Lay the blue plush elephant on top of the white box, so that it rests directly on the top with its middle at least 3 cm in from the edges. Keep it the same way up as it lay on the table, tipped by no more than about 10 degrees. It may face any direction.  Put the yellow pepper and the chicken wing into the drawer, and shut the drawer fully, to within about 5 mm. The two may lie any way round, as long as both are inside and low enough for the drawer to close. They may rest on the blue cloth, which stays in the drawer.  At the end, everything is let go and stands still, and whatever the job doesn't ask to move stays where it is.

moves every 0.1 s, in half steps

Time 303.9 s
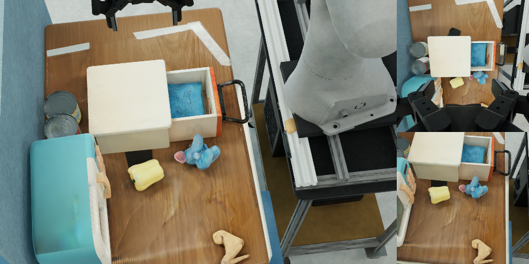C563 R480682390499600499599501514085e597598408

R508514492504494501500
R514526485505488503500
R523544473511482507500
R527552472513476507500
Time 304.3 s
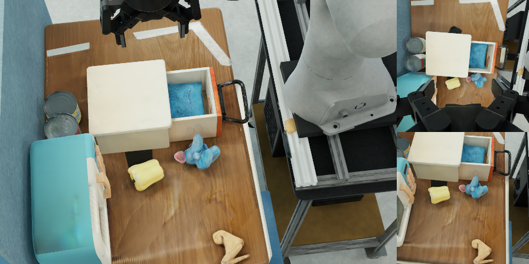C563 R483689386496600505597502525085e599599409

R524544475511482507500
R520544476509482506500
R522546476513478505500
R523546473511482505500
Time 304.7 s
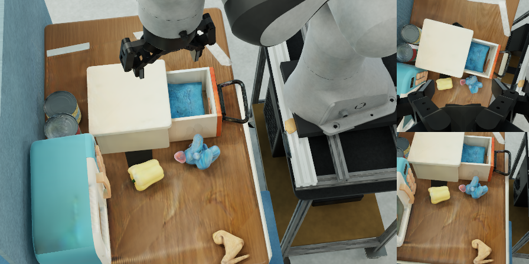C563 R488699380491599512592503540085e601600410

R523546475511482505494
R523548475514478503494
R523548475514482503495
R521548474512482503500
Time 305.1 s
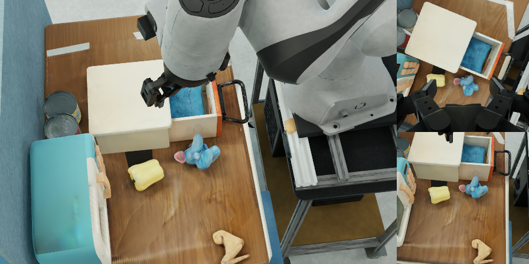C563 R493708375487597520585501553079e599599410

R521548474514478501500
R521548474512482501500
R519550474512484503495
R518550476516480502495
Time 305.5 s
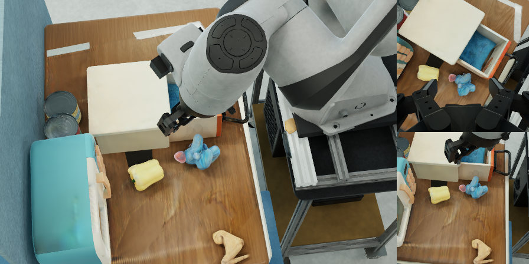C563 R497717370483595526577496564077e594596407

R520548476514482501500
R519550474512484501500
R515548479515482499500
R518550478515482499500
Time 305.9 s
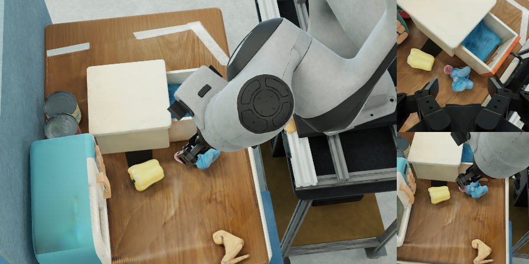C563 R503729365478591535565487575074e583592399

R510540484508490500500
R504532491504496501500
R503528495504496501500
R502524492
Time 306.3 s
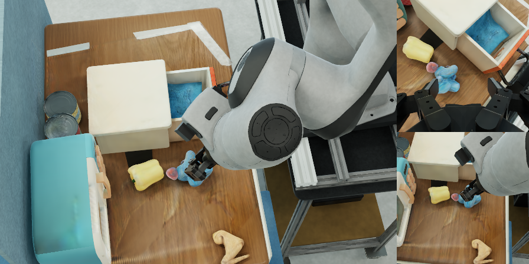C563 R504735363477590537562485577074e575591392

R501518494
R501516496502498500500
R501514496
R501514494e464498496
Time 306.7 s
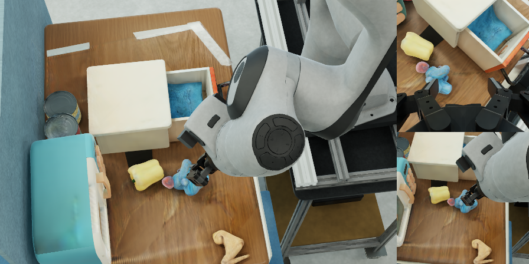C563 R505739362476589538561484577074e570590389

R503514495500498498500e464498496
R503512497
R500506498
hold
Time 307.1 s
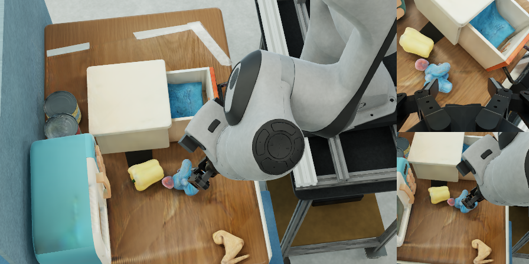C563 R505740362476589538560483578074e565590389

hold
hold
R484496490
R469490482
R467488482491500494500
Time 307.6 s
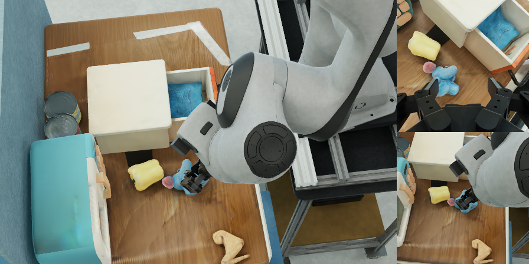C563 R501739359476590536560484578074e563590389

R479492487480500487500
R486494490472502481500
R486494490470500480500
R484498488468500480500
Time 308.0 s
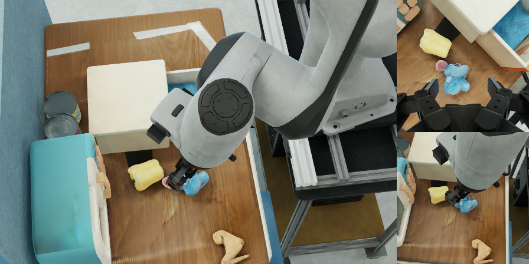C563 R497738357488598518560493580074e562590392

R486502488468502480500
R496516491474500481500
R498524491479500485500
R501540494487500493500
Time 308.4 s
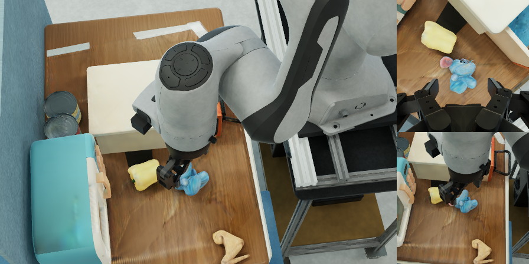C563 R496742356500600501560499580074e554590394

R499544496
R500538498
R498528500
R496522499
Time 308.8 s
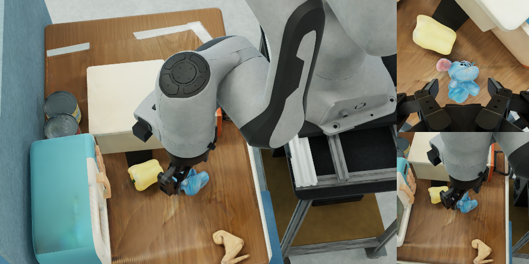C563 R496749355500600500560500580074e543592390

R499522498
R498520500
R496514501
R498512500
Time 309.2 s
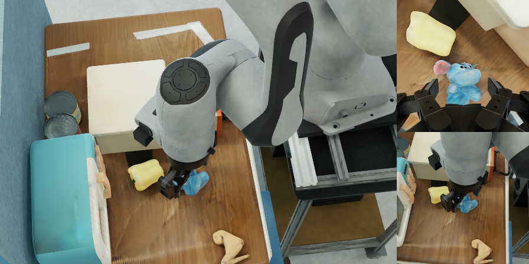C563 R496753356500600499560500580074e537594388

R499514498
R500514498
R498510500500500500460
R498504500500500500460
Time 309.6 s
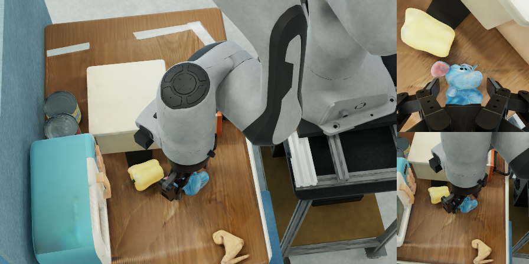C563 R496755355500600499560500580066e534595387

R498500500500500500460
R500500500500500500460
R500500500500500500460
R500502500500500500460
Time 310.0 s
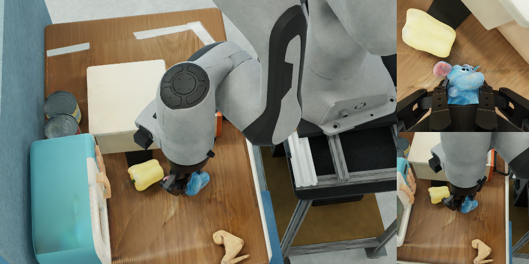C563 R496755355500600499560500580036e534595387

R500502500502500500464
R500502500500500500464
R500500500500500500464
hold
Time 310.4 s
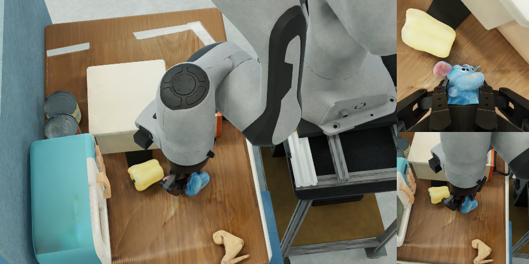C563 R496756355500600500560500580036e534595387

hold
hold
hold
R499484496
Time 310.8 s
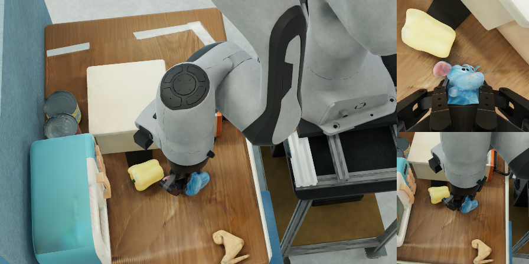C563 R496755355500600500560500580036e536594387

R499468494
R494434499
R488412505500498500490
R476406521500490500490
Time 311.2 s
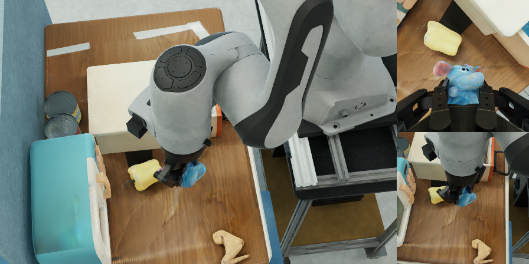C563 R493741355499600499558501581036e552590393

R469412536500484498490
R455430557500482498490
R448438564500482498490
R452458563500484500490
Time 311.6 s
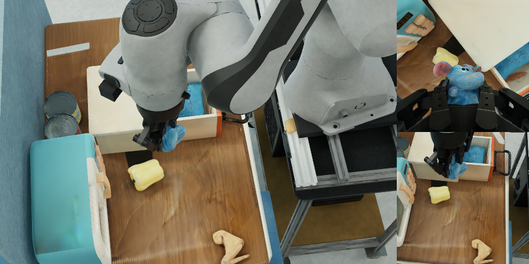C563 R484727366500600500547500588036e566589400

R460470556500486500490
R466478549500488500490
R463480553500488498490
R460484554500488500490
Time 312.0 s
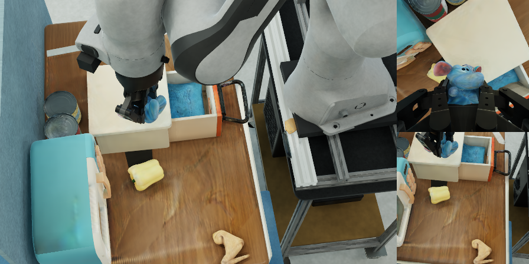C563 R476722377500600500539500592036e566589402

R463490551500490500490
R478496530500492500490
R483500521500494498490
R482504522500494498490
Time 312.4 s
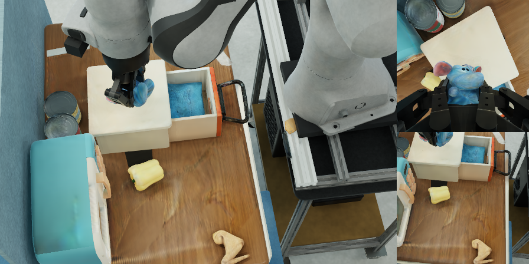C563 R471722384500600500534500594036e563589403

R479506528500494500490
R482504522
R490502514500496500490
R491502512
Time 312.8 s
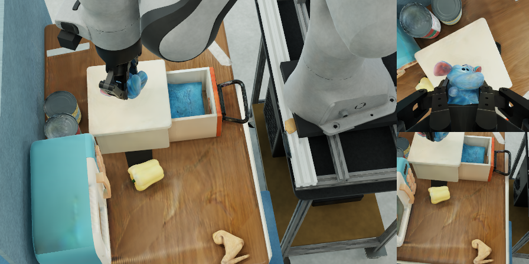C563 R468723388500600500531500595036e560589403

R488502514500496500490
R490502514
R491502512
R493502511500496500490
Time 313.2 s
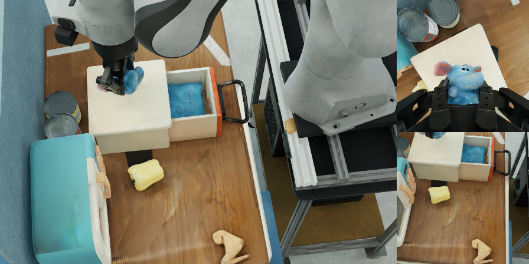C563 R466724391500600500529500596036e558589403

R495500505
R497498503
hold
hold
R497510503
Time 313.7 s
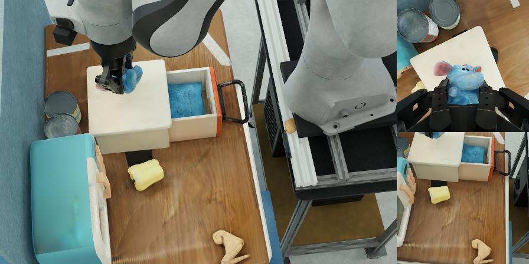C563 R466724391500600500529500596036e557589403

R497518505
R495522505
R497516503
R498506501
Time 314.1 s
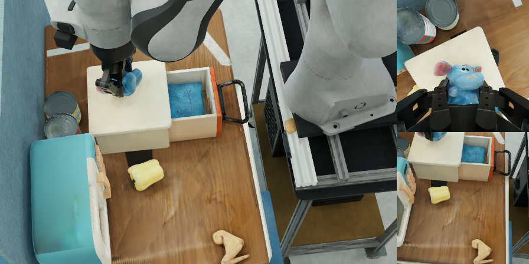C563 R465727392500600500528500596036e553589402

R500508502
R500512502
R500516502
R498510500500500500536
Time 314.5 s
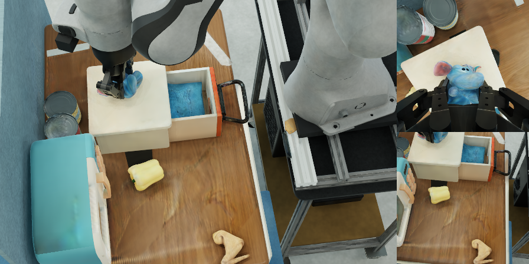C563 R465730392500600500528500596036e552589402

R498502500500500500536
R498498500500500500536
R500500500500500500529
R500500500500500500520
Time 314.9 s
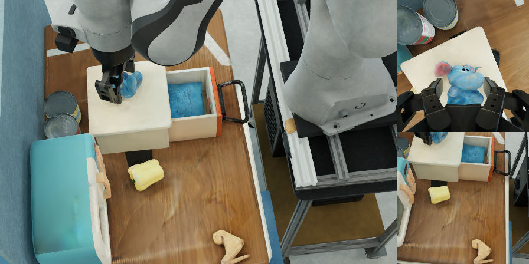C563 R465730392500600500528500596061e551589402

R500500500500500500511
hold
hold
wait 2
R501482494
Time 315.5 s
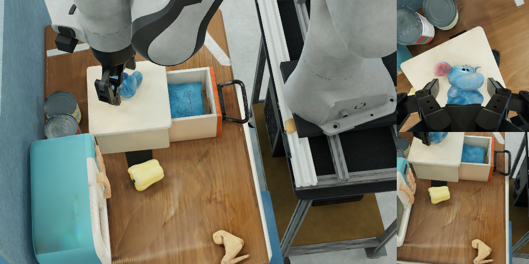C563 R465730392500600500528500596072e551589402

R503462488
R509442471501492502500
R514436458503482505500
R521456445507472506495
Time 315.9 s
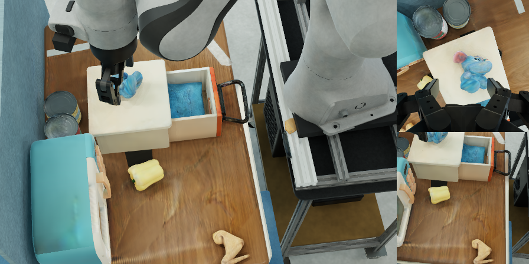C563 R467718385498600502518499598072e562589403

R526474442511466507495
R527502439511466507492
R527514439510466509500
R524530444510466509494
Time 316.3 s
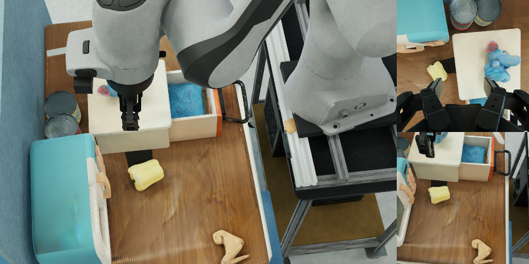C563 R472719372491599508492491599063e567589402

R523536448511466507500
R511524470505482503500
R508526473507482504500
R512536466511468505500
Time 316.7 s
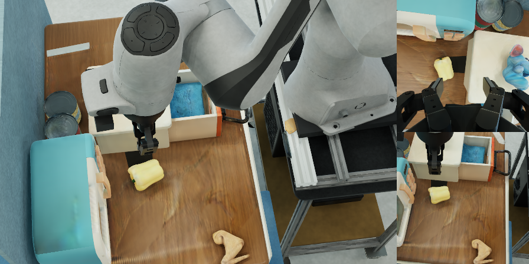C563 R475723366487598512476485596060e564589399

R514534468507480504500
R508534477505484503494
R500530484509476504494
R508540473510480502500
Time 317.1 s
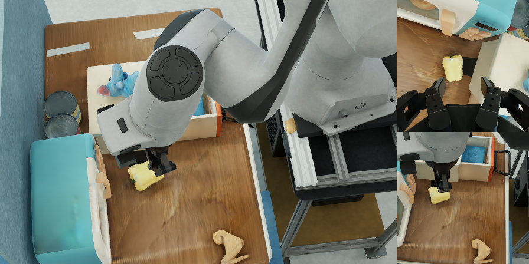C563 R478733359482597516457478588054e556589395

R504536482504490501500
R493524494503494503500
R499526496
R500522492502496500500
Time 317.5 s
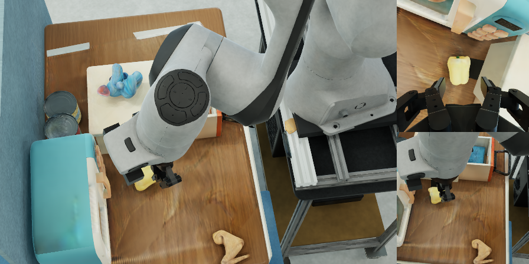C563 R479738357481597517453475585054e548591393

R498514493
R499512496
R501516496500498500500
R499516496
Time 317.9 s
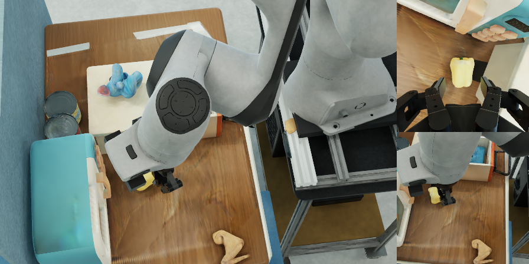C563 R479741356480596518452475584054e544591392

R497514495500498500500
R499508498
hold
hold
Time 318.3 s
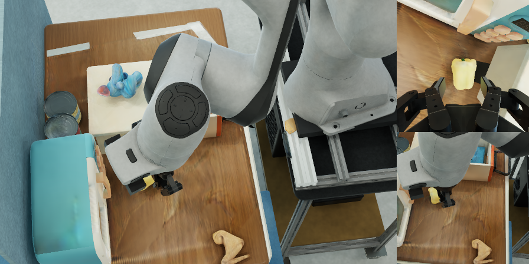C563 R478743356480596518451475584054e541592391

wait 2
R497518503
R495532505
R493530502
R491520502
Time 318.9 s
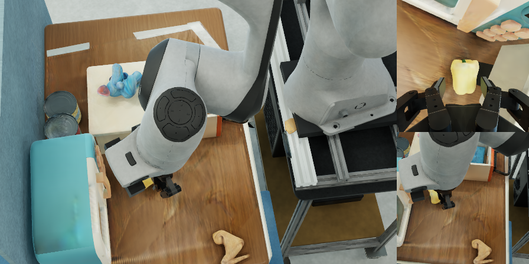C563 R478748357481597517451475584054e534594391

R493514502
R497520503
R496518501
R494510499
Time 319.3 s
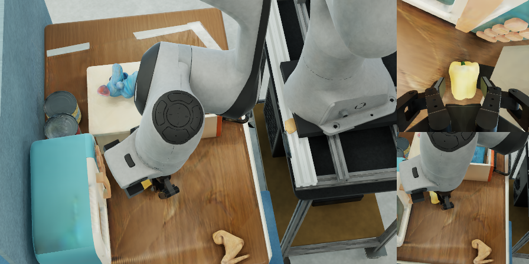C563 R477751357481597517451475584054e530596391

R498510500
R496512499
R496514501
R496508499500500502460
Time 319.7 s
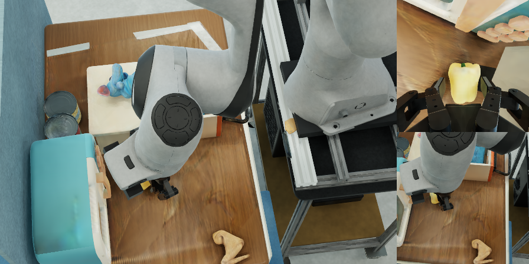C563 R476753358480596517451475584052e527597391

R498502500501500502460
R500500498502500500460
R500502500500500500460
R500502500500500500460
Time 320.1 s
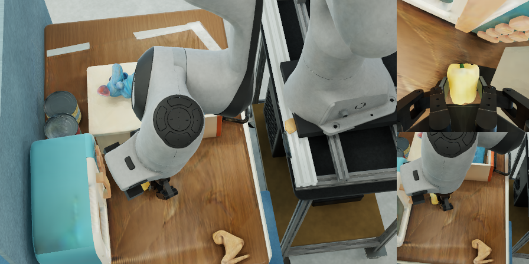C563 R476753358479596518452474584043e527597390

R500502500500500500460
hold
hold
R509486498
R515470495
